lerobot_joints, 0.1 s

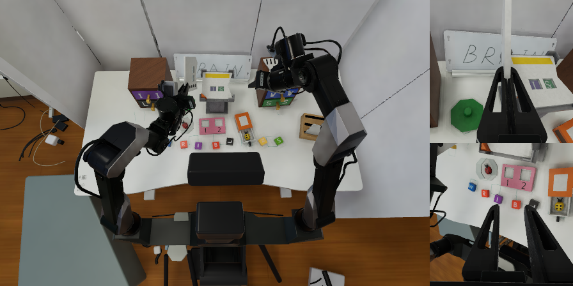R joints 21 116 -131 68 20 24, 396 -127 326, 31 52 -80, 11 -85 -51, 28. L joints -32 114 -46 -63 18 -11, 453 106 245, 95 -26 -19, -22 -96 19, 6. Camera -10 8 983, 32 0 -95, -2 -100 0
{"right_j1.pos": 20.9, "right_j2.pos": 116.4, "right_j3.pos": -131.2, "right_j4.pos": 68.2, "right_j5.pos": 20.2, "right_j6.pos": 24.3, "right_grip.pos": 29, "left_j1.pos": -32.2, "left_j2.pos": 114.0, "left_j3.pos": -45.8, "left_j4.pos": -63.0, "left_j5.pos": 17.9, "left_j6.pos": -11.1, "left_grip.pos": 6}

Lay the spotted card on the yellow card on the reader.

{"right_j1.pos": 24.7, "right_j2.pos": 116.0, "right_j3.pos": -132.9, "right_j4.pos": 67.9, "right_j5.pos": 21.6, "right_j6.pos": 32.4, "right_grip.pos": 29, "left_j1.pos": -37.2, "left_j2.pos": 112.8, "left_j3.pos": -45.8, "left_j4.pos": -66.0, "left_j5.pos": 23.9, "left_j6.pos": -5.2, "left_grip.pos": 0}
